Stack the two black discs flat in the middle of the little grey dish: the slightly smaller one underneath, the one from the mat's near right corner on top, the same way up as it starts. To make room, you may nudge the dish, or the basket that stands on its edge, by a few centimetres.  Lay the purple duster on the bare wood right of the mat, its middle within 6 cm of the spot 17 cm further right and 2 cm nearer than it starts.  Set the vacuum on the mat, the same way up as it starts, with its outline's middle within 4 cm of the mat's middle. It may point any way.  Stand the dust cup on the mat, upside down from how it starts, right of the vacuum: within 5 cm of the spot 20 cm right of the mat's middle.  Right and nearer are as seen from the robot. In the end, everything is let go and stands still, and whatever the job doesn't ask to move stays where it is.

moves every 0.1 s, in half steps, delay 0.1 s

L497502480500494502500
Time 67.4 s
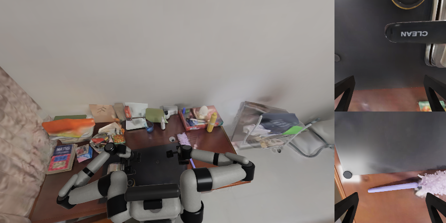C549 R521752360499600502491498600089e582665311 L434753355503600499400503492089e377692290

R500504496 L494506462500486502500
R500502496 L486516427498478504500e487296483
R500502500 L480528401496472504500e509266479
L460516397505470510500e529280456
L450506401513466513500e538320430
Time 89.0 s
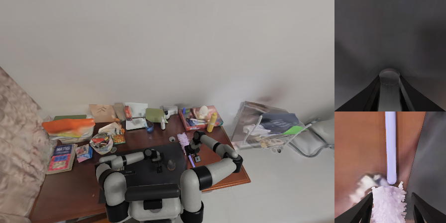C549 R543773378501600501404501471050e576675323 L475790372497599515402500481023e406698325

R494568498 L478394499
R492564500 L459378508500490500500
R492560498500498504500 L443376513502482502500
R492546500 L413398517504466506500e446436457
R492538498 L392420526506454506500e449446449
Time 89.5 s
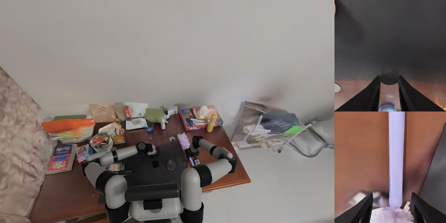C549 R544788378501600500405501469050e573684325 L465761375494598517404499471023e396682320

R492520502 L376460523504444506500
R492508502 L377484517504440508500
R494500502500500502460 L383494521506440508500
R496500502500500502460 L391496521506442506500
R496502502500500502463 L384500523506440506500
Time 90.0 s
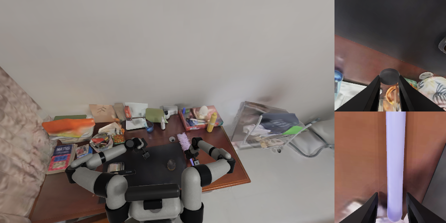C549 R543791378500600500405500469027e572687326 L439754382480596519426498433023e388674312

R496500502500502502483 L379508521504438506500
R496500500500502502484 L375518521504444504500
R496500502500500500484 L375530521504448504500
R498502502500500500484 L375548521502460502500
L383562519502470500500
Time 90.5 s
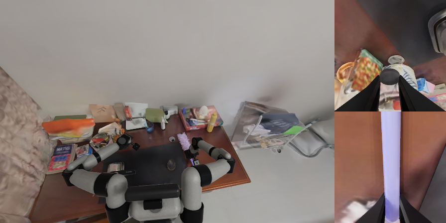C549 R543791378500600500405500469016e572687326 L408757391466593513464500407023e386675309

R496500500 L399574516500482498500e498548500
R496500500 L413582513496492496500e502556504
L439572508
L454556503
L484526507
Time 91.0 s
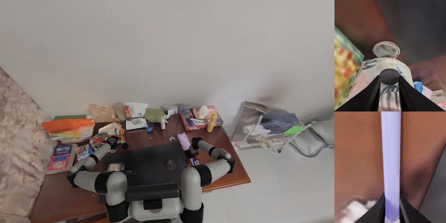C549 R543791378500600500405500469016e572687326 L382774395465593507475498403023e387684310

L500508506
L504500504
L504498504
L504500504
L504498502
L504498504
hold
R503484486 L496520506
R508468472 L489538509
R538446462 L484560507
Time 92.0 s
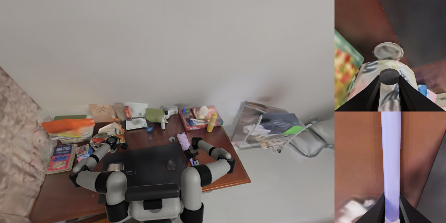C549 R541789376498600499405498469016e574684324 L380777397464593509475500403023e388688312

R577434461 L482570505
R612448477 L486554507
R626472496502506500490 L488534507
R636490504 L494520508
R636492508 L496518504
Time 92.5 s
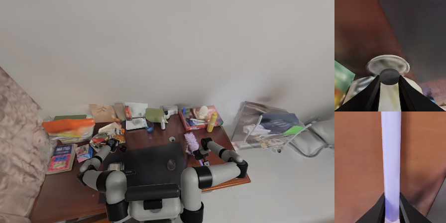C549 R562779372499600500405499470016e580675317 L376788398465593508475499403023e392695315

R610514511 L502514500
R589534511 L504510498
R546552505 L502502502502500500514
R506558504 L500500502502500500513
R488546503 L500500500502500500509
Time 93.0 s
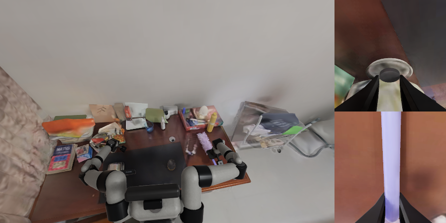C549 R585787374501600500404501472016e580680317 L375789398465593508475499403034e393696316

R492532502
R500512500
Re494496508
R500500500500502502529e494494506
R500500500500502500529
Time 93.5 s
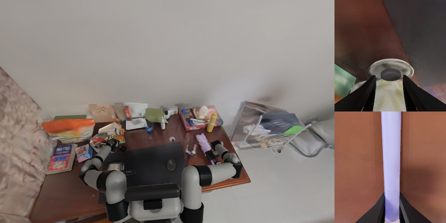C549 R584791375500600500404501471018e578684319 L376789399465593509475500403034e393696316

R498498500500500500525
R500498498500500500507
hold
hold
hold
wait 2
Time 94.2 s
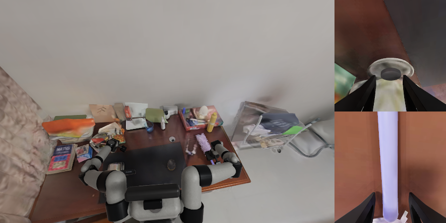C549 R584791375500600500404500472044e578684320 L376789399465593509475500403034e392696315

hold
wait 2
R504484500 L508478498
R502470500 L516454497
R504444502 L535420482
R506428500 L543392477
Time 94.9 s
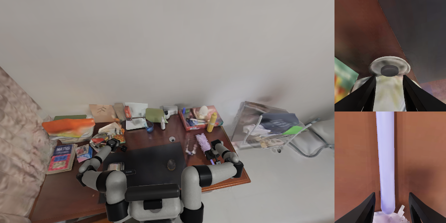C549 R583787375499600501404499472044e579681319 L379785397465593510474500403034e390692313

R508420500 L554380469
R510420501 L552382461
R506438498 L558400437498492494505
R506454498 L561414418497486490505
R504478496 L551448391495478482510
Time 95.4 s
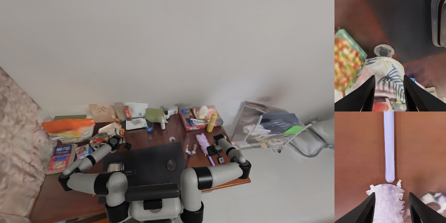C549 R583770376500600501404500472044e581670315 L395759387468594510477502403037e383675303

R502492496 L545474379497474478508
R498500496 L534500370498470474514e484452427
R498500496 L534514366496468472510
R498500496 L530522370494470474513
R498500496 L527518377495472476508
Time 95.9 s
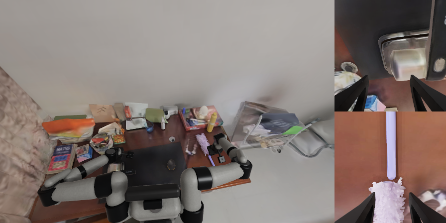C549 R584768376500600501404501472044e581669314 L408755354490599503502503400056e380660287

R498500496 L521514409497478482508
L512508435497484488500
L506504470498492494500
L505502486
L504502498
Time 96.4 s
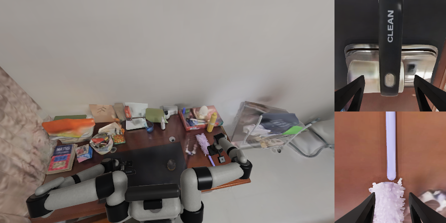C549 R584768375500600501404501472044e581669314 L411757341498600501514501401063e381654279

L504502498
L504500498
L506502498
L504502498
L504502498
L506500498
L506500498
L504502498
L504502498
L506502498
L508522498
L506542498
L506562498
L506570498498504500500
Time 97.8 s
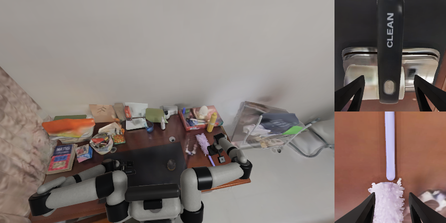C549 R584768375500600501404500472044e581669314 L411764340500600501515501401063e380658281

L506566502
L506558500
L504534502e503518518
L502514502e505502510
L503494516504502500460
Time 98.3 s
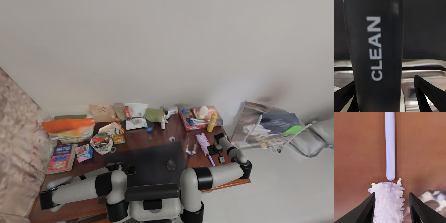C549 R584768375500600501404500472044e581669314 L411776337498600497513498401063e379666286

L505490520504502498460
L508498504500502496460
L506500500498500496468
L506500500498500498468
L508500498498500498468
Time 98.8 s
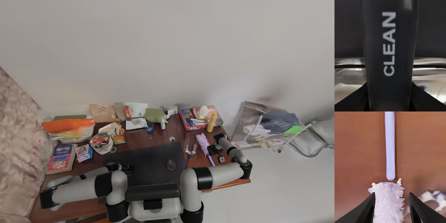C549 R584768375500600501404500472044e581669314 L411775340498600501512501401033e379665286

L508500498
L506500500
L506500500
L506500500
L506500498
L506500498
L506500500
L506500500
L506500500
L506500500
L506500498
L506500498
L506500498
L506500500
L504478500
L504456498498500502490
L517424509500500506490
